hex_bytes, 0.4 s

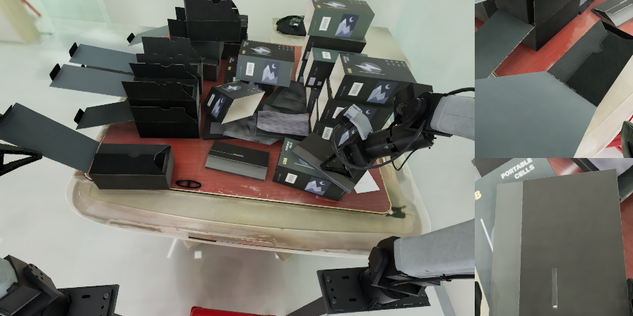R 262 461 376, -55 78 30, 67 19 72, 98. L -407 382 330, 62 57 54, 66 -1 -75, 98. Camera 555, 4 79 62, 100 -4 0

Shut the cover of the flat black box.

7CB7AA82F79F7F879C000AA4ABCA2B5867629E6000
